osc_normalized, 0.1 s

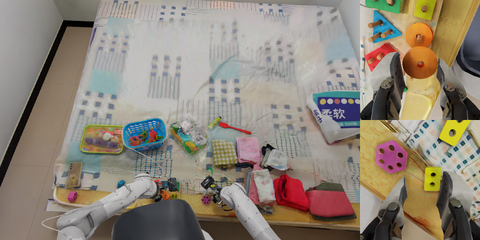R 311 -259 56, 21 18 -96, 65 -76 0, 41. L 325 43 88, 3 -28 -96, -99 -12 1, 43. Camera 55 -38 1428, 47 -3 -88, -6 -100 0

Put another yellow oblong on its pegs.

[-0.002, -0.028, -0.031, -0.001, -0.002, -0.006, 0.39, -0.004, -0.038, -0.024, -0.010, -0.003, -0.013, 0.42]
